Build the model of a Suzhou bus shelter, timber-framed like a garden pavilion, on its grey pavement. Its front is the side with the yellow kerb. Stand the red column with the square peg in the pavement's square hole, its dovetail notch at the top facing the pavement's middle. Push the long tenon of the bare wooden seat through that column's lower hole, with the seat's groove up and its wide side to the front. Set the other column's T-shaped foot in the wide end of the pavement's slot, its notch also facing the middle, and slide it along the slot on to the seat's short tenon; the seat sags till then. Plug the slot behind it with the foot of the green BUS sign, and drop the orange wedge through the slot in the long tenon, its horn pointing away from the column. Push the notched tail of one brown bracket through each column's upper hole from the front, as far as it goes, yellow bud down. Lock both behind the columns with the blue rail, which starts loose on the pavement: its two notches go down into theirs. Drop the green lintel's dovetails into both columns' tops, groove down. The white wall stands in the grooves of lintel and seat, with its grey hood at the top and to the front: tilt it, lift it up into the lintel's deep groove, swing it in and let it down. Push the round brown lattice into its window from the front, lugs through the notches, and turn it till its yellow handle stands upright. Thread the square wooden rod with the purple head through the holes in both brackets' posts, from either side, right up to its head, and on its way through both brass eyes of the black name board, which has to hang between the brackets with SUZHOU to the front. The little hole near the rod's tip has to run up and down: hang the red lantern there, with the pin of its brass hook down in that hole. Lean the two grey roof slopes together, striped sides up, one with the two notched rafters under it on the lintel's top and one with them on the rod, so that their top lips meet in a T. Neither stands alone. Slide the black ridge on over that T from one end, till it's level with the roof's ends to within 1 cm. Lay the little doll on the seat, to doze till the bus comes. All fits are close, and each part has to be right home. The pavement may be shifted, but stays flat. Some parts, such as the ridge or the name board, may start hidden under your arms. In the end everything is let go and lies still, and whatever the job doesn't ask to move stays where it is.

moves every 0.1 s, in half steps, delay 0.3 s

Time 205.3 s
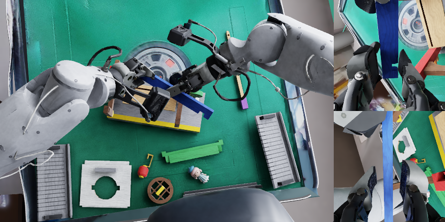C581 R498711294421552468530579553034e595637265 L485709305550579536455559434023e396662228

R500502498500500500480
R500500498500500498489
R500500498500500498489
R500500498500500500489
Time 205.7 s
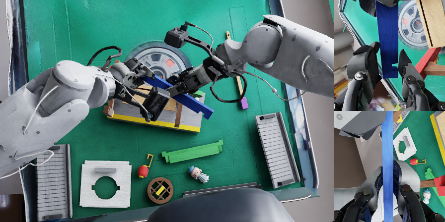C581 R497712293421552468530579553013e595637265 L485709305550579536455559433023e396662228

hold
hold
hold
hold
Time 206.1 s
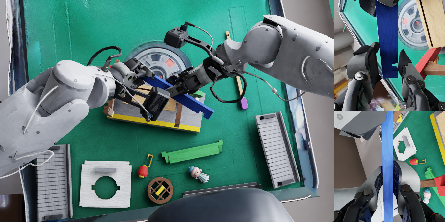C581 R497712293421552468531579553013e595637265 L485709305550579536455559433023e396662228

L500500500500502498520
L500500500500502498520
L500502500500500500517
L498504500
L498504498
L498504498
L498504498
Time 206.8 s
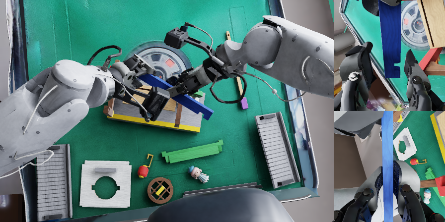C581 R497712293421552468530579553013e595637265 L485709305551578536454560434042e396662228

L487486490
L477468482
L469452479
L467448476e478454464
L478468484e486462475
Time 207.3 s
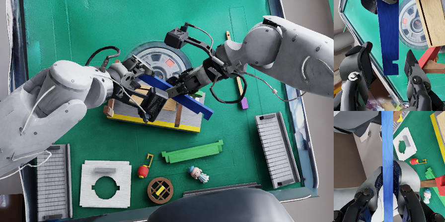C581 R497712293421552468530579553013e595637265 L483706303551578535454559434042e394660226

L491490494
L501504496
hold
hold
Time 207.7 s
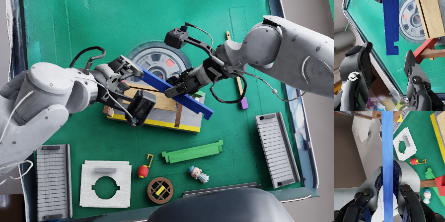C581 R497712293421552468530579553013e595637265 L479699300551578536455560434042e392655222

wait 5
R499492520513498494490 L493494495493498493540
R498482538526494490490 L487486490486496488540
R487482553541492484490 L472478487477492480540
R481490556552488480490 L462474482470490473540
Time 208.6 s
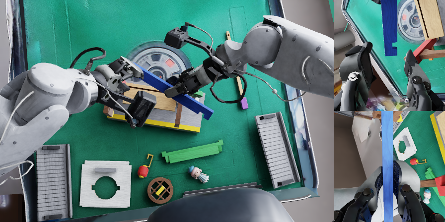C581 R497712294422554469531577556013e593635265 L479699299553578534455559433054e391654221

R473504552555482474490 L437478476465484466536
R468516549557480473490 L422482469460480459522
R463532541553478474490 L406492464461476455508
R464542533549474476490e435496502 L399500461463474455500
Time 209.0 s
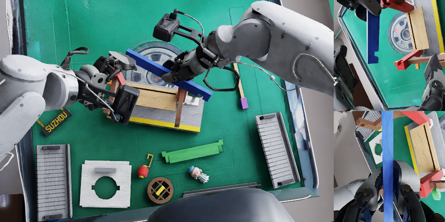C581 R495711306433573485534549580013e585629263 L473694294566572521471551419113e389650214

R470554523540474480490e446512507 L401512462468472458500
R468558511531476485490 L405516464472472463500
R478556498518484491490 L409518463476472462500
R487550490509490495490 L408520467479470464500
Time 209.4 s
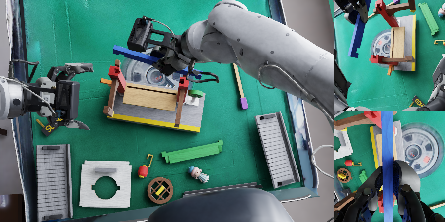C581 R488720315448586505522507597013e572627263 L453694285585549517502529404120e384646199

R497530491503496496490 L403528462478462460500
R499514492 L395530459479456456500
L401530462483450455500
L399530461485442453500e512442488
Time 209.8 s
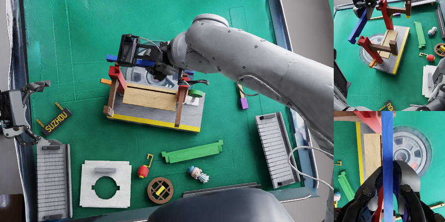C581 R486727314451587507515500599013e568629264 L435699277591529530529509405120e383646188

L409534463486442461500e514438500
L434532469489448470500
L473520481493466481500
L491508490496476487500
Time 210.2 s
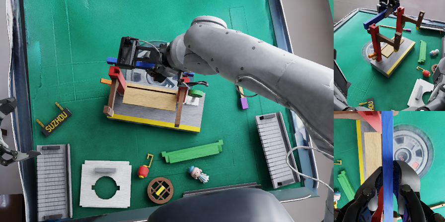C581 R486727314452587507515500599013e567629264 L420702273582508557557493418120e384642184

L499502496499488494500
L503502496
hold
hold
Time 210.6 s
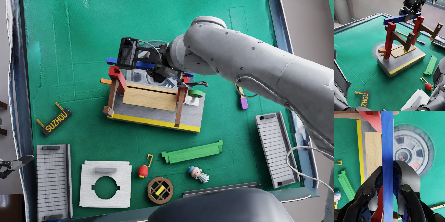C581 R486727314452587507515501599013e567629264 L416705270570503571570484431120e385637184

R500504498
R499508494
R500512490
R500514488
R501512492
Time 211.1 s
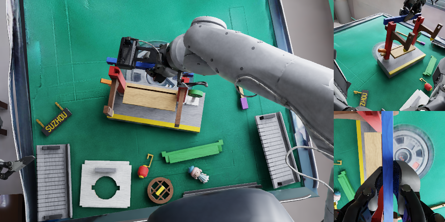C581 R486728314451587508516500599013e567629265 L416705270570503571570484431120e385637184

R503512496
R502510498
R502510498
R500510500
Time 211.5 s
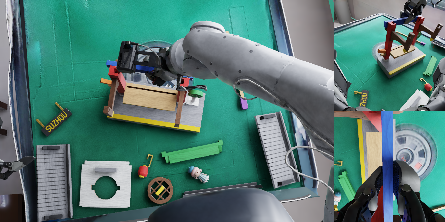C581 R486730313451587507516501599013e567630265 L416705270570502571570484431120e385637184

R502512500
R502506500
hold
hold
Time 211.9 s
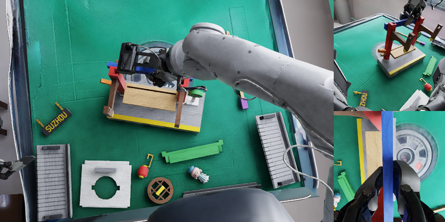C581 R486732313451587507516501599013e567631265 L416705270570502571570484431120e385637184

hold
R500504500
R500508500
R500510500
R502510500
R502508500
R500510500
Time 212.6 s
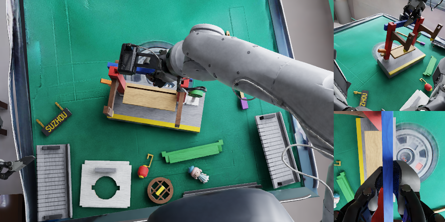C581 R486733313451587507516501599013e566631266 L416705270570502571570484431120e385637184

R500510500
R500510500
R500506500
hold
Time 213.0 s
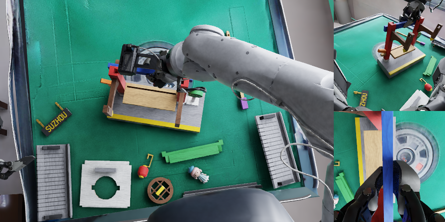C581 R486735313451587507516501599013e566632266 L416705270570502571570484431120e385637184

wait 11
R502502498500500500518
R502502498500500500518
R502502498500500500514
R500496502
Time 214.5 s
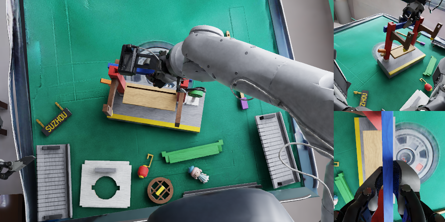C581 R486735313451587508516500599015e566633266 L416705270570502571570484431120e385637184

R500496502
R500494502
R500494502
R510476502
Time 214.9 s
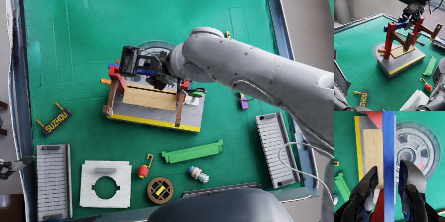C581 R486736312452587507515501599029e567632266 L416705270570502571570484431120e385637184

R520456499
R526442502
R526438500
R516458503
R503478505
R498492500
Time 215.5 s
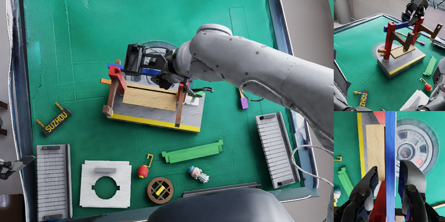C581 R491728311452588507515501599029e570628264 L416705270570502571570484431120e385637184

R498492500
R498492502
R498492502
R498490502
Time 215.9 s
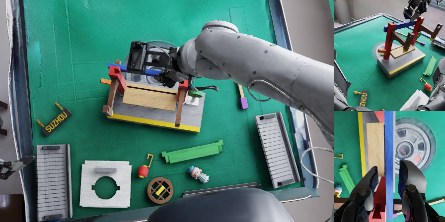C581 R492727312452587507516500599029e572626263 L416705270570502571570484431120e385637184

R498490502
R497490504
R497492504
R498492502
R498492502
R498492502
R512474500500504510540 L527508498493502503460
R525458496501506520540 L556518495487504506460
R552448490501508529540 L583530487480508511460
R570446483503510533540 L599542480475512514467
R591448474500514535540 L607546475473518516479
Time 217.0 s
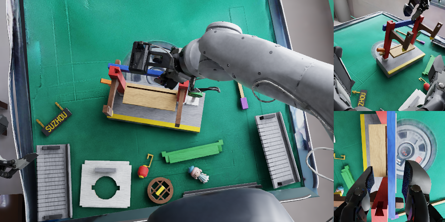C581 R495722310444582508517502598066e581624260 L424707270571509569570482431083e386634185

R601450468500514535535 L608548473473520516491e515472547
R607456465500512535519 L606550471475524518500e513480555
R605460464500512535508e656552414 L609558465474528520500
R605466462498512534500e652574401 L604556470480528521500
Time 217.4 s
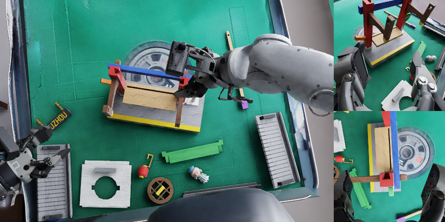C581 R509714305429569513523505597113e602624252 L442715266576527560565478427057e388630190

R603466462500514536500 L604554470484528522500
R601470466500514535500 L596552473488528522500e512514573
R593472466500512535500 L589550474491528521500e522508587
R584474471503512533500 L591558474492528525500
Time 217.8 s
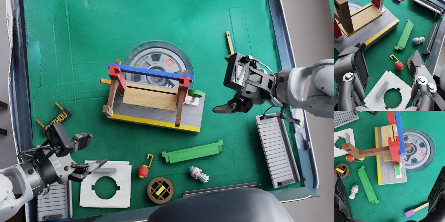C581 R531709297417552518527510596120e628634235 L462727260579548539554477419057e390630201

R573474473503510533500 L598564471493530529500
R581480473503510533500 L604568470497532530500
R589490474501512531500 L606570473501530531500
R574498480499512528500 L603574480505526533500e593544612
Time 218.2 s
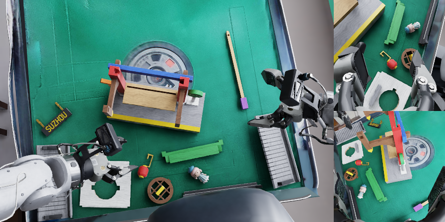C581 R550704289407528525530518594120e642645214 L483740257572566521540485410057e399634222

R557500485499512528500 L599576488507524532500e603556602
R534498491500510526500 L600578498508520528500
R519500495500508524500 L596582506508518526500
R508498499502504514500 L580576517506512515500
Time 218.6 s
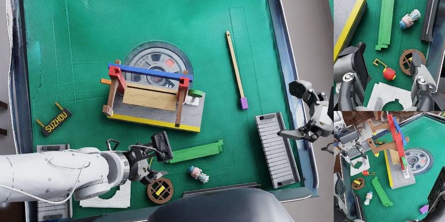C581 R563702284406508532533524591120e642643210 L502755255557581514527497404057e418641244

L567570525503506509500e566572531
R500496502 L542558531e538562516
R500498502 L532544528
L514524516
